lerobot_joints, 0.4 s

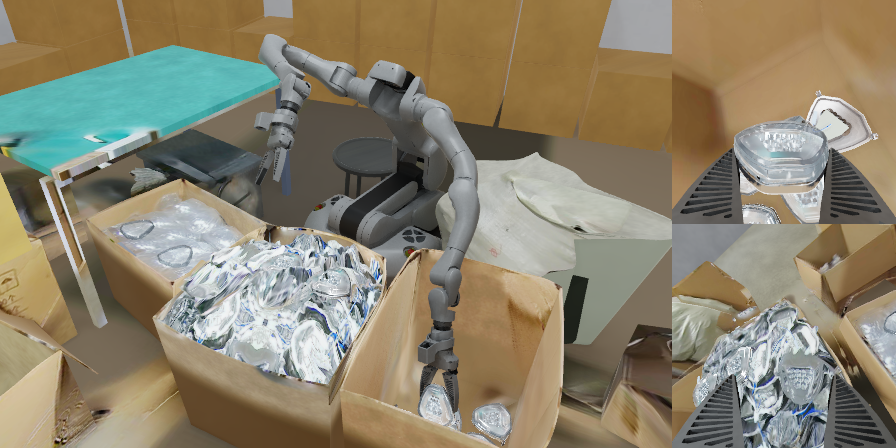R joints 84 -59 -122 -136 167 13 -52, 577 -53 747, 68 28 -67, -12 -87 -49, 119. L joints 7 57 80 -48 -68 27 3, 521 637 185, 38 31 -87, -3 -94 -35, 114. Camera 1476 1079 1552, -61 -56 -56, -68 73 0
{"right_j1.pos": 84.2, "right_j2.pos": -59.2, "right_j3.pos": -121.9, "right_j4.pos": -136.3, "right_j5.pos": 167.3, "right_j6.pos": 13.4, "right_j7.pos": -51.6, "right_grip.pos": 99, "left_j1.pos": 7.4, "left_j2.pos": 56.9, "left_j3.pos": 79.6, "left_j4.pos": -48.4, "left_j5.pos": -68.2, "left_j6.pos": 26.8, "left_j7.pos": 2.6, "left_grip.pos": 95}

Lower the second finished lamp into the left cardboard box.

{"right_j1.pos": 84.2, "right_j2.pos": -59.2, "right_j3.pos": -121.9, "right_j4.pos": -136.3, "right_j5.pos": 167.3, "right_j6.pos": 13.4, "right_j7.pos": -51.6, "right_grip.pos": 100, "left_j1.pos": 7.4, "left_j2.pos": 57.7, "left_j3.pos": 79.6, "left_j4.pos": -49.6, "left_j5.pos": -68.7, "left_j6.pos": 27.9, "left_j7.pos": 2.0, "left_grip.pos": 64}
